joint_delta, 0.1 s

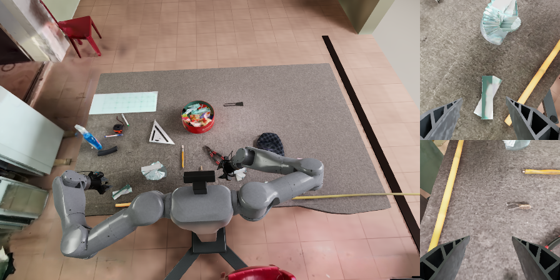R joints -16 -20 -20 -121 36 20 32, 261 -87 131, -1 58 -82, 100 3 1, 50. L joints 161 -28 -153 -87 -18 4 -76, 213 534 181, 28 -32 -90, -77 -63 -1, 50. Camera -194 -40 1360, 49 0 -87, -5 -100 -2

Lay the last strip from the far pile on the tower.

R498617474526450405557501 L500500500500500500500501
